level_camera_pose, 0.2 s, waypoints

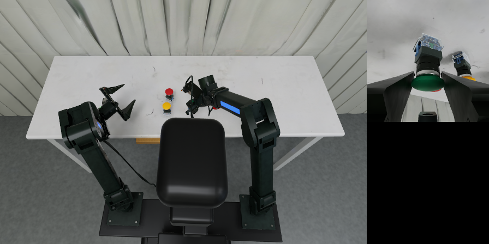R 57 873 579, -41 82 39, -70 -1 -71, 39. L -224 774 560, 66 -1 75, 44 81 -38, 83. Camera 974, 1 88 48, 100 -2 0
R514718395459582539430499429039 L444693390566499575544581462083

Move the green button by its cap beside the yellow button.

R506718390455582534439499421000 L444693390566499575544581462084
